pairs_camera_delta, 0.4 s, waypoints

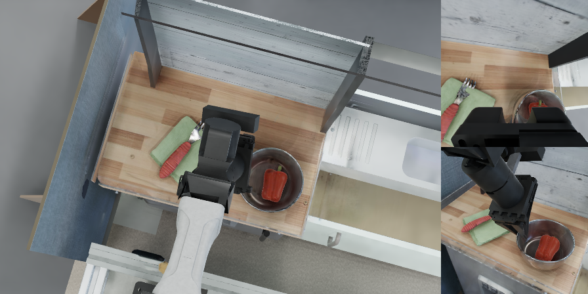R 39 49 1401, 34 -25 91, 93 20 -29, 11. Camera 1422, 0 -18 -98

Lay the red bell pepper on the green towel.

position x=+5 y=-9 z=-34 rotation rx=-0.3 ry=-0.5 rz=+0.9 grip=+43
